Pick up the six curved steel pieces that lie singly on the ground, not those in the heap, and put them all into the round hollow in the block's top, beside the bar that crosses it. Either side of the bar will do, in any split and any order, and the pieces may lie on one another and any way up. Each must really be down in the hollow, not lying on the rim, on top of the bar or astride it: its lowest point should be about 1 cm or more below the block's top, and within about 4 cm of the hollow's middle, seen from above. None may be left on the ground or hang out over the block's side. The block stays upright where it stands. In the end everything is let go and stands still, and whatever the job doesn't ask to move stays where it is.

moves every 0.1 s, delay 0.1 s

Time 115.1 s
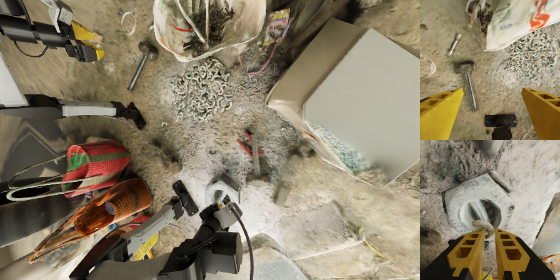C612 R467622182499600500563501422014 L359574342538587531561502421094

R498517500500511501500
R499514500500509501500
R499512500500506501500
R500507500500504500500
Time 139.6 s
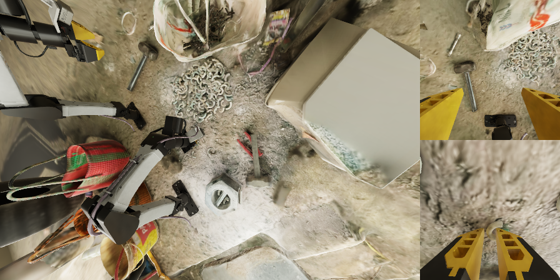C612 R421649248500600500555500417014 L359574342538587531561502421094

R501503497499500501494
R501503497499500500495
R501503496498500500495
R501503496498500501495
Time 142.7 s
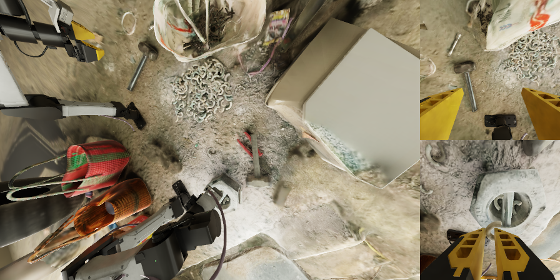C612 R456620187499600499584500445013 L359574342538587531561502421094

R502520498501490501500
R501516499501494501500
R500508500501497500500
R500502500
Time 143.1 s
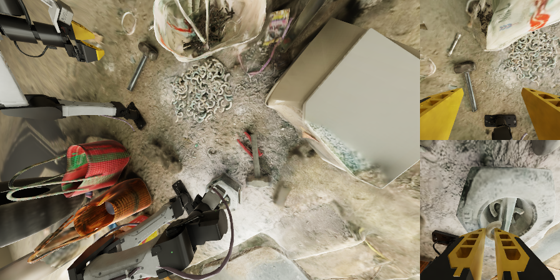C612 R457627186499600498588501452013 L359574342538587531561502421094

hold
hold
hold
hold
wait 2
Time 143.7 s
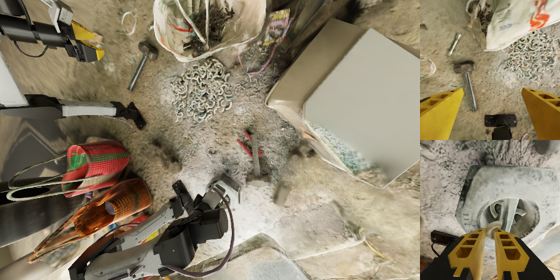C612 R457627186498600498588501453013 L359574342538587531561502421094

hold
hold
hold
hold
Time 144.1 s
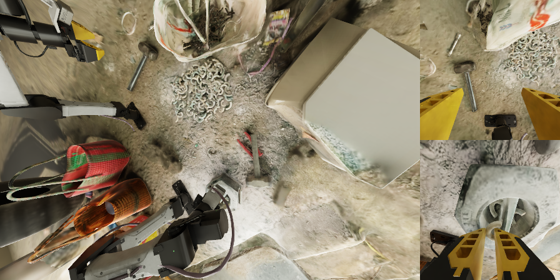C612 R457627186499600498588500453013 L359574342538587531561502421094

hold
hold
hold
hold
R500500500500500500514
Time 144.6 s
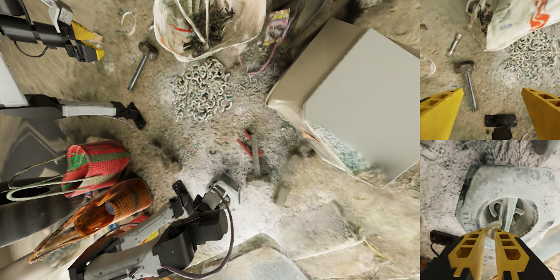C612 R457626186499600499588500453015 L359574342538587531561502421094

R500500500500500500507
hold
hold
hold
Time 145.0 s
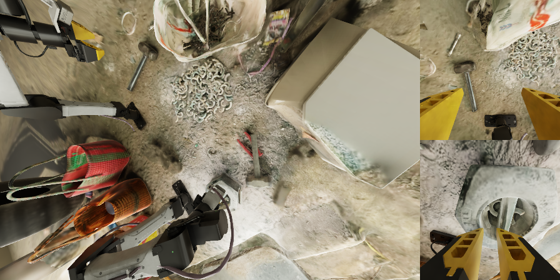C612 R457626186499600499588500453020 L359574342538587531561502421094

hold
hold
hold
hold
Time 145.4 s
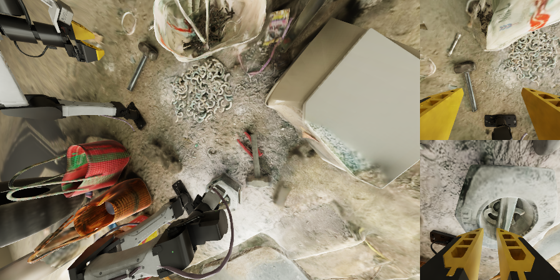C612 R457626186499600499588500453020 L359574342538587531561502421094

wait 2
R500491500
R500483500
R495468510501496499500
R490457519502491498500
R476467537502481497527
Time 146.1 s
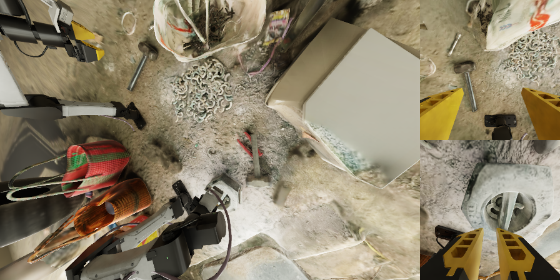C612 R454619187497600498590502456020 L359574342538587531561502421094

R465483550502473497527
R454498555501466499513
R451505554500464501500
R449512552499463501500
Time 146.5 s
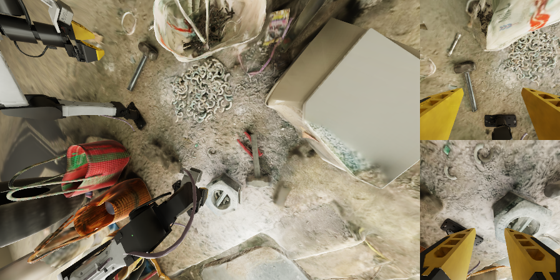C612 R441615206501600500600499496046 L359574342538587531561502421094

R449518551498463502500
R454529544497467502500
R459537537496471502500
R472542521496479502500
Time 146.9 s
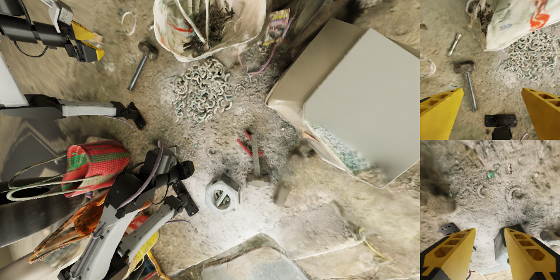C612 R425623225502600502592498538046 L359574342538587531561502421094

R482544509495485502500
R489537499495491501500
R491530497496494501500
R494519496496497501500
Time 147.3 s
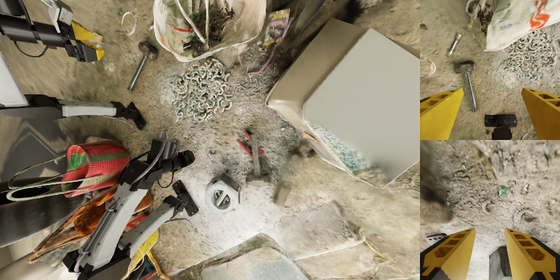C612 R422633227501600502589498546046 L359574342538587531561502421094

R495512496496498501500
R496508497497498501500
R496507497497498501500
R496507496497498501500
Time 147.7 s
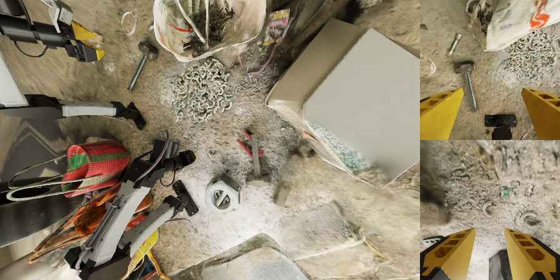C612 R422634227501600501588499547046 L359574342538587531561502421094

R496507496497498501500
R496507496497498501500
R496507497497498501500
R496507497497499501500
R496507497497499501500
R496507497497499501500
R496507497497499501500
R496507497497499501500
R496505498
R497503499
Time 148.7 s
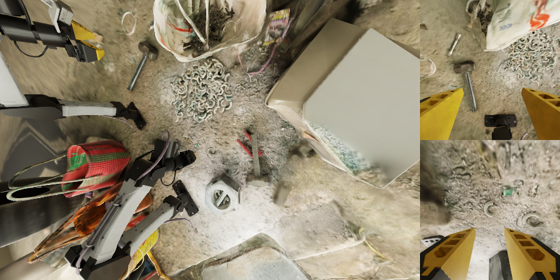C612 R421635226500600499588500548046 L359574342538587531561502421094

R499501499
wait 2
R495507502500501500495
R491514504500502500495
R489523504499504500492
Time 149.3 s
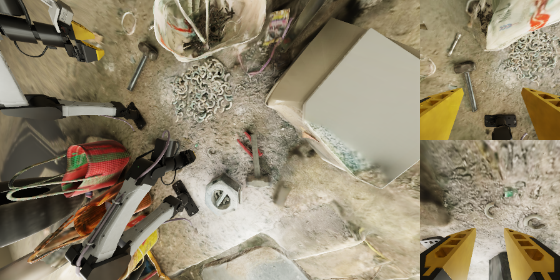C612 R420637227501600500587500549042 L359574342538587531561502421094

R490528502498506501492
R494526500498506501492
R497521498499504500495
R498515498499503500500
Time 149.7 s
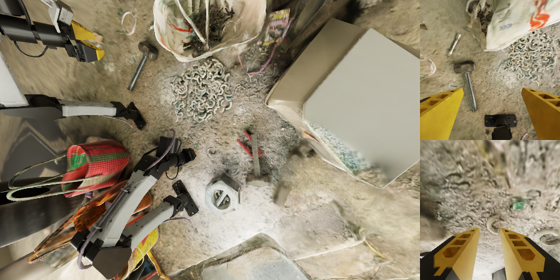C612 R418647228500600499589500546031 L359574342538587531561502421094

R498511498
R499509496
R499509494
R499506495
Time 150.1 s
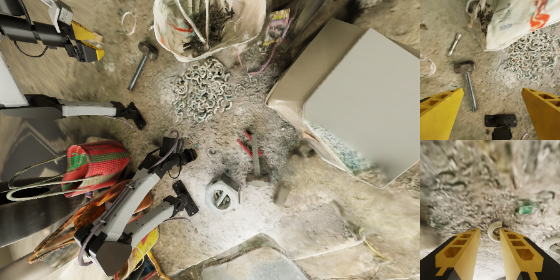C612 R418649228501600499589500545031 L359574342538587531561502421094

R499505495
R499505495
R499505495
R499505495
R499505495
R499505495
R499505495
R499504496
R500503498
R500503498499501500495
R500503498499501500495
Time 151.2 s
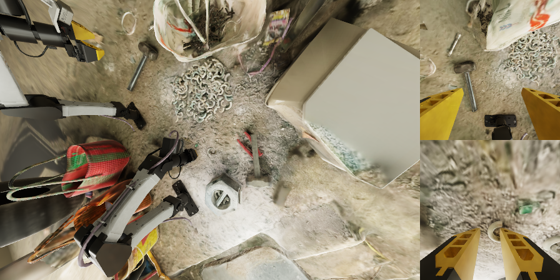C612 R418649228501600500589499545027 L359574342538587531561502421094

R500503497498501501492
R499503497498501501492
R499503497498501501492
R499503497498501501492
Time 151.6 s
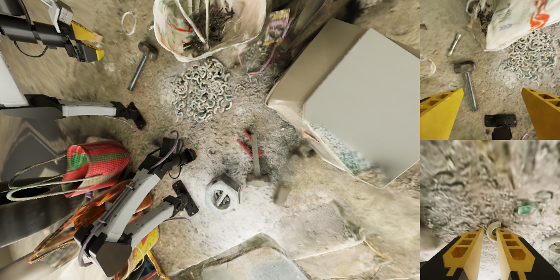C612 R418649228501600500589499545016 L359574342538587531561502421094

R499503497498501501493
R498503497498501501494
R498503497499501501495
R498503497498501502495
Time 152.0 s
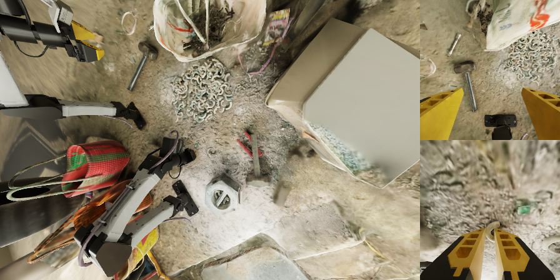C612 R418649228502600500589499545013 L359574342538587531561502421094

R498503497498501502495
R498502497499501501506
R498503497
R498503497
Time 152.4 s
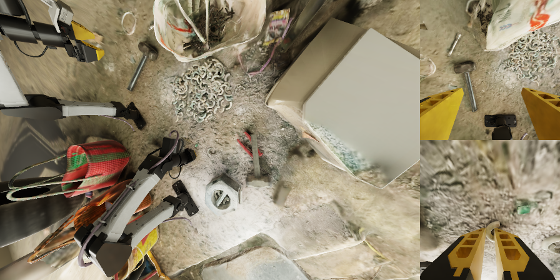C612 R418649228502600500589499545012 L359574342538587531561502421094

R498503497
R498503497
R498503496
R498502497
R498503497
R498493497
R498484497
R499462499500505501500
R501442507503508500500
R505422517509516499500
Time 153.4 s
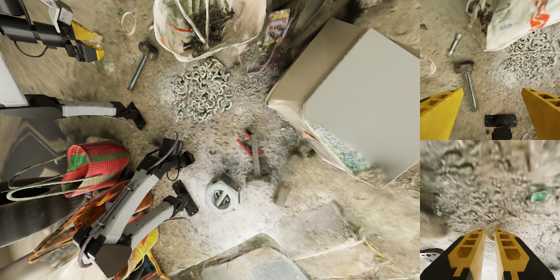C612 R417642223499600491590505543013 L359574342538587531561502421094

R507416515509523498500
R520424499508529498500
R534434485508534497500
R549455469507537497500
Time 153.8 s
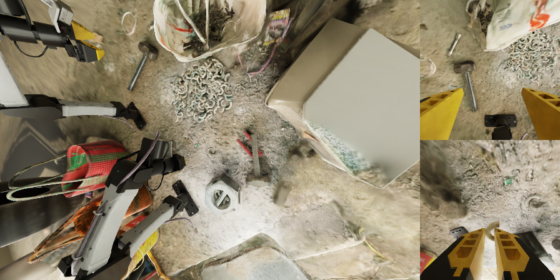C612 R422619221498600493598503519013 L359574342538587531561502421094

R555471462507537496500
R558483456505535497500
R556489451503532497500
R554495451502527498500
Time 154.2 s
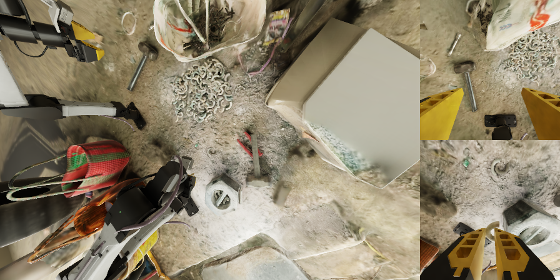C612 R442614206498600498597501474013 L359574342538587531561502421094

R552499452501523498500
R543511464501516498500
R536522475501511498500
R521526487500505499500
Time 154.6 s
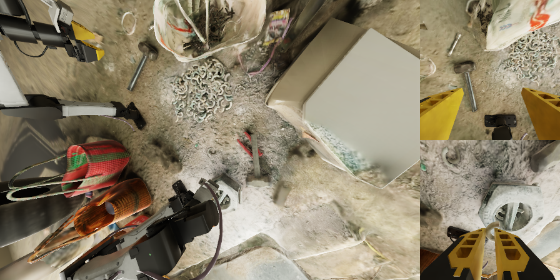C612 R457617193500600500587500450013 L359574342538587531561502421094

R508526492
R503520497
R503514497
R503507497
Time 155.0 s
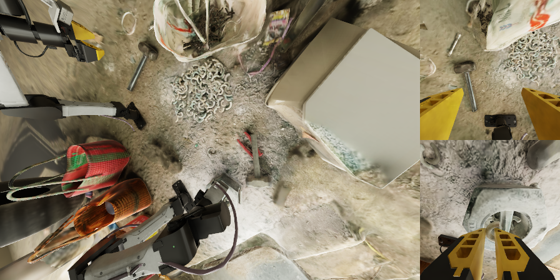C612 R459626192498600499586501449013 L359574342538587531561502421094

R502503497
R502500497
R502499497
R502499498
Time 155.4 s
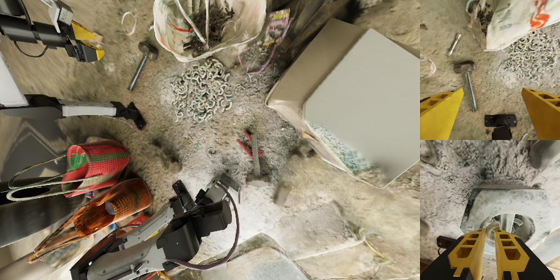C612 R459626192498600499586501449013 L359574342538587531561502421094

R502499498
R502499498
R502499498
R502499498
R502499498
R502499498
R501499498
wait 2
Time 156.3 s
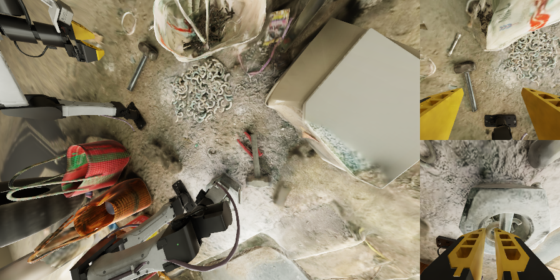C612 R460626191498600499586501449013 L359574342538587531561502421094

hold
R501499499500500499514
R501499500500500499507
hold
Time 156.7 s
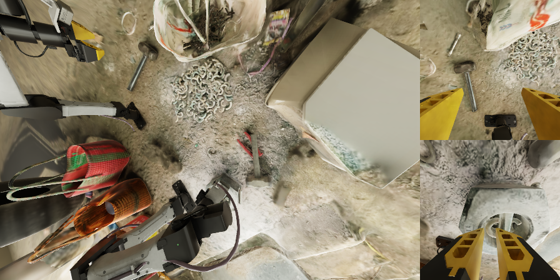C612 R460626191498600499586501449021 L359574342538587531561502421094

hold
hold
hold
hold
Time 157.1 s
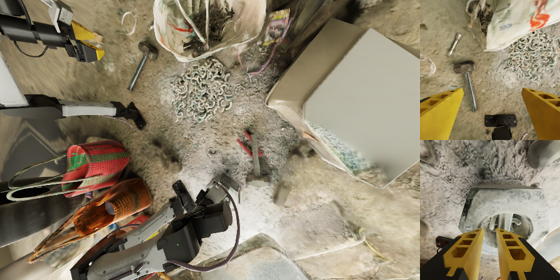C612 R460626191499600499586501449020 L359574342538587531561502421094

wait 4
R500490500
R499482500
R499468513500502499500
R501456526501504497500
R498468549502509496527
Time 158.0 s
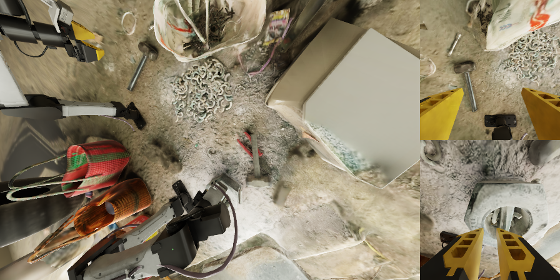C612 R458619193498600498586501450020 L359574342538587531561502421094

R492486564501514498527
R486505571500519501513
R486513572500523501500
R489522564500524500500
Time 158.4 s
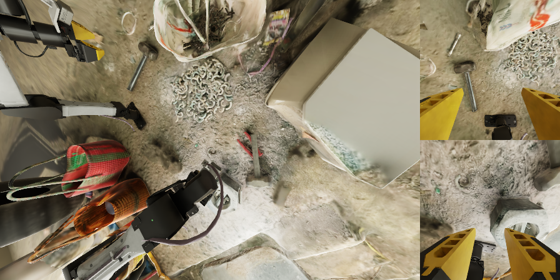C612 R453618215499600498583500444046 L359574342538587531561502421094

R492529557501523500500
R496535537500520501500
R498537522500515501500
R497533508498510502500
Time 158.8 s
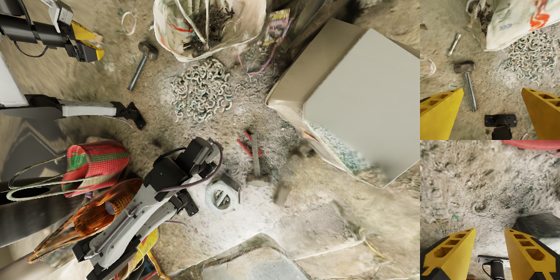C612 R453628230502600501572500431046 L359574342538587531561502421094

R495530500497506503500
R495520500497504503500
R496512500498502502500
R496507501498502502500
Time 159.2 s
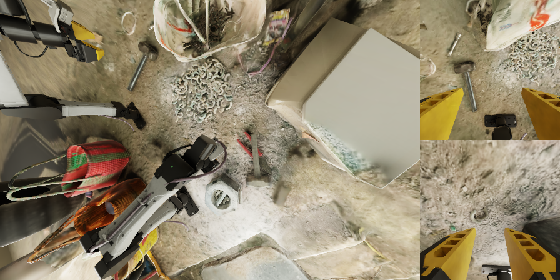C612 R452634230501600500569500428046 L359574342538587531561502421094

R496506501
R496506501
R496506500
R496506500
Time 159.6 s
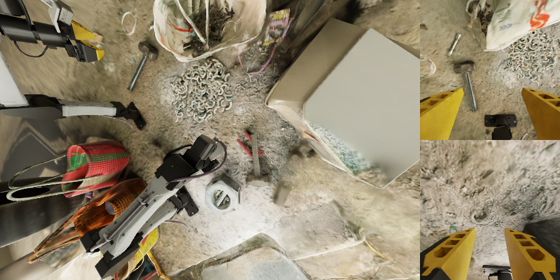C612 R452635230500600500569500427046 L359574342538587531561502421094

R496506500
R496506500
R496506500
R497505500
R498504500
R499502500
hold
